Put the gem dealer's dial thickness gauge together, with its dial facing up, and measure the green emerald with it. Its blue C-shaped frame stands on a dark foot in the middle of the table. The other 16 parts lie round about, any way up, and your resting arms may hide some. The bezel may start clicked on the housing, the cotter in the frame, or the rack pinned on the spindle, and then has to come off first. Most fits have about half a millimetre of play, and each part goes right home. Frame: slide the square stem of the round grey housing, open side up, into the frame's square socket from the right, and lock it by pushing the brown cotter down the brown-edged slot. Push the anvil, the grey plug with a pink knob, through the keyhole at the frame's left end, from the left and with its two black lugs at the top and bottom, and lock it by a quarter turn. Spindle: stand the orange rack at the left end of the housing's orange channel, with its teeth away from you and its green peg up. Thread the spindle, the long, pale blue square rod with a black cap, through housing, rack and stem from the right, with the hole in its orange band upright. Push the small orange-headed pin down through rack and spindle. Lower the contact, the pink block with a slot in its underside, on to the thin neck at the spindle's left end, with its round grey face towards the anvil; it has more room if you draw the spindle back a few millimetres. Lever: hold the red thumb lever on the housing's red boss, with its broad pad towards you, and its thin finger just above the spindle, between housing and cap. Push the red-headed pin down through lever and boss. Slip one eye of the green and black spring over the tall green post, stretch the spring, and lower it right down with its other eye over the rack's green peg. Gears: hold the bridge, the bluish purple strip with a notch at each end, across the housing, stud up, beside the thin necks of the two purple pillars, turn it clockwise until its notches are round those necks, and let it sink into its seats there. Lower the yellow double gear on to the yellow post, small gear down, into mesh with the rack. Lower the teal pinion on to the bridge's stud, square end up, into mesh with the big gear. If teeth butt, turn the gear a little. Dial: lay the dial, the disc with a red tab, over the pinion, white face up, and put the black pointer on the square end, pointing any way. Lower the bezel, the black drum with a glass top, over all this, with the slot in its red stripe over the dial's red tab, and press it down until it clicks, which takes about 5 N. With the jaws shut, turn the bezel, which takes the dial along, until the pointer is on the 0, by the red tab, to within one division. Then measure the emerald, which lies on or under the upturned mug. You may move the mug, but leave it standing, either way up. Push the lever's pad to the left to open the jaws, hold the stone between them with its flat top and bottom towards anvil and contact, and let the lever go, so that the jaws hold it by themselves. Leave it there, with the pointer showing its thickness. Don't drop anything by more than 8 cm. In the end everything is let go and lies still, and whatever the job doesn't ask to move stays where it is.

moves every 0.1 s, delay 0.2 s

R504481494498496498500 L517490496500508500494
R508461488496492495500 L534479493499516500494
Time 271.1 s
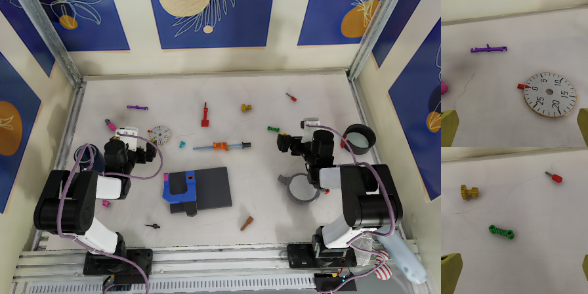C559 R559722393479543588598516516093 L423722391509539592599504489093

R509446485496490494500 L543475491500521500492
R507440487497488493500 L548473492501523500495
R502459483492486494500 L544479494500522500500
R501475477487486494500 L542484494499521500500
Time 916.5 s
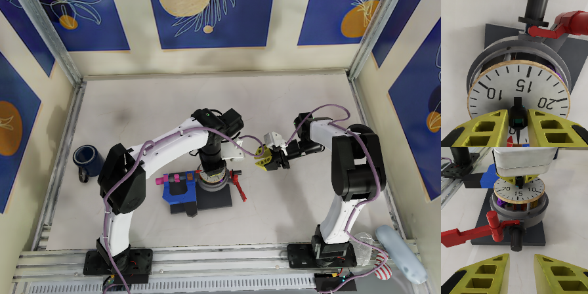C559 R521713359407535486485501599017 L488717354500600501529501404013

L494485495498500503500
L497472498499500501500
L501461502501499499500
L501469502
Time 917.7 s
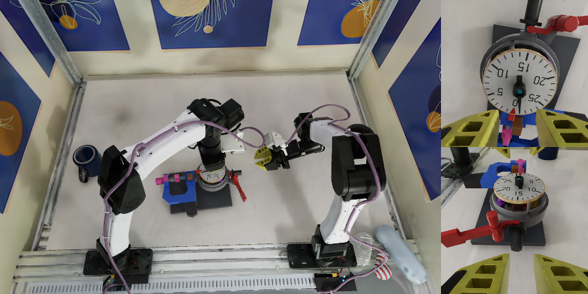C559 R521713359407535486485501599017 L488706355501600502529502404027

L500504500
L500504500
L501504501
L501504500
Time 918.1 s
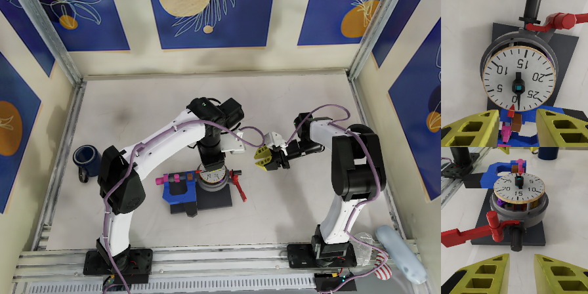C559 R521713359407535486485501599017 L488706354500600502529502404027

L501504500
L500503500
L500502501
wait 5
R509498505495506497500
R518496510491512495500
R526495513488517493500
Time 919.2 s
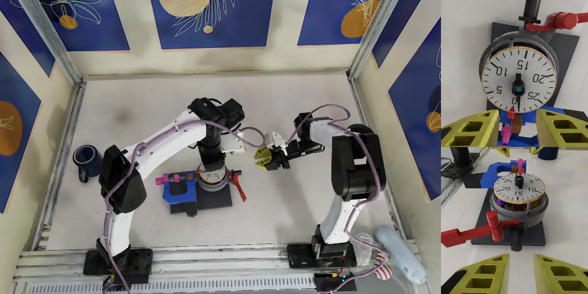C559 R521713359407535486485501599017 L488706354500600501529501404027

R529495514487520491500
R528497513486520490500
R528500514485521490500
R529501516485521490500
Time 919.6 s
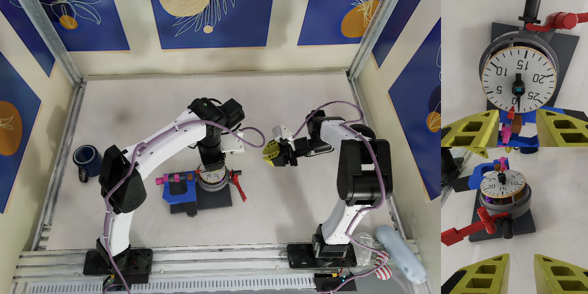C559 R529710363408539497502512599017 L488706354500600501529501404027

R530503517485522490500
R530502517486522490500
R530501519487522489500
R531500520488522489500
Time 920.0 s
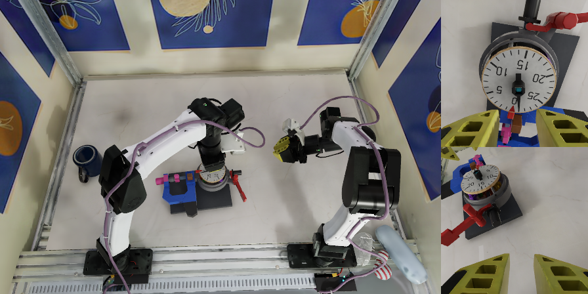C559 R536709366411545508521525595017 L488706354500600501529501404027

R532499522488522489500
R533497524489522488500
R534495526490522488500
R534494524490522488500
